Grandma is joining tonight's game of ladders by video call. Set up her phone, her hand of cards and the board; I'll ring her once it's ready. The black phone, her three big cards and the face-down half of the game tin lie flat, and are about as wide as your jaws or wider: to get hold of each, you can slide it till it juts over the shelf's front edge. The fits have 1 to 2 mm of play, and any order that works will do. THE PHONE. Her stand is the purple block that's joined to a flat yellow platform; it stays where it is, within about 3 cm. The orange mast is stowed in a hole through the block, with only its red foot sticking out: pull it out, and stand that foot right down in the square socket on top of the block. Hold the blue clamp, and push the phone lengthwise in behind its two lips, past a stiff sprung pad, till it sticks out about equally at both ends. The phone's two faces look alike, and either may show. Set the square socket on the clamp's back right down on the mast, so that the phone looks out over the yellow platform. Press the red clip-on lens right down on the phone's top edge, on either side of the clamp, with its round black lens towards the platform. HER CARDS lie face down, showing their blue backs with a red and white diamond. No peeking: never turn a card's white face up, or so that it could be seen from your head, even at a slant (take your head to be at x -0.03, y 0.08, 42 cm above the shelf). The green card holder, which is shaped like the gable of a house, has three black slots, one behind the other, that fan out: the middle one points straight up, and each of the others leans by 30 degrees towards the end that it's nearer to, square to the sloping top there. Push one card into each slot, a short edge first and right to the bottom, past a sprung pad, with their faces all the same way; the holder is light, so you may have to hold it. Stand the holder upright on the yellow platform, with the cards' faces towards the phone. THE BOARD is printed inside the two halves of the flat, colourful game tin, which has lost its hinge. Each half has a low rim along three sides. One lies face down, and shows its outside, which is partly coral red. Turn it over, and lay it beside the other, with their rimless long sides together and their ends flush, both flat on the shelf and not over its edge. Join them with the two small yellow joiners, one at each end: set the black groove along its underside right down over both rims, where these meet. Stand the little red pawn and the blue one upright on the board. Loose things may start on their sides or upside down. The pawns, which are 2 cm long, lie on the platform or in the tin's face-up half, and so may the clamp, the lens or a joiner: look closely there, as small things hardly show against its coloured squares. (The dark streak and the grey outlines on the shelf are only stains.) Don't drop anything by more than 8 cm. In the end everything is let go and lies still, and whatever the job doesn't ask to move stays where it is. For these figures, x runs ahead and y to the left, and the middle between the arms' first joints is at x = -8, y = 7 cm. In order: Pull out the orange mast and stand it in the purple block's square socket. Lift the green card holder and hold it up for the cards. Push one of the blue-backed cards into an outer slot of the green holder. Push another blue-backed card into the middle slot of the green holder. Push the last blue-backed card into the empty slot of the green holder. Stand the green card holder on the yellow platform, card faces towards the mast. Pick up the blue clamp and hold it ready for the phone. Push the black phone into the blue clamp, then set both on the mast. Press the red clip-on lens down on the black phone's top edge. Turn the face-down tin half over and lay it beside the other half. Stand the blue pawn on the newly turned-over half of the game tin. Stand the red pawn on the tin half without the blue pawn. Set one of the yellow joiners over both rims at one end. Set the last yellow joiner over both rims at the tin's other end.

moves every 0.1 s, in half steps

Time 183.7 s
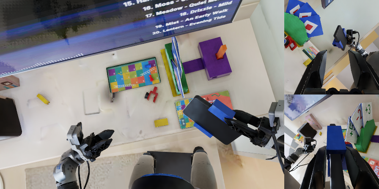C578 R537656263415517550550555567025e582645198 L461682250583463542502427432034e436683191

R524480594524550459490
R514488611525554457490e503482549
R513494623527558456490
R518506625523562456490
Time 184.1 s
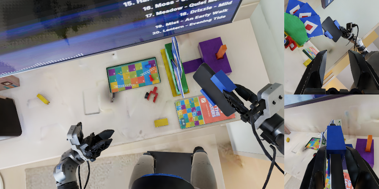C578 R537654278435527571576531558025e582642204 L461682250583463542502427432034e436683191

R522508623523562458490
R532510623523564462490
R533548603505552470490 Le490488498
R537574587489540468490 Le488488498
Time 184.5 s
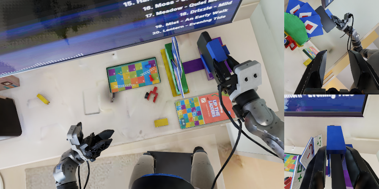C578 R534655299463526589593506537025e579646224 L461682250583463542502427432034e435682191

R538532575495530478490
R523496570504518490490
R525490548504514494490
R530488529505512496490
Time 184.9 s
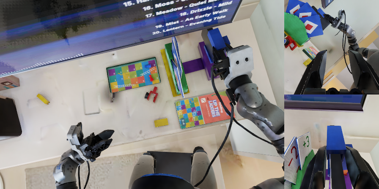C578 R534659307469531590595502532025e575650232 L461682250583463542502427432034e434682191

R526482515507510497490
R525480513507510497490
R525478513507512497490
R525478513507512497490
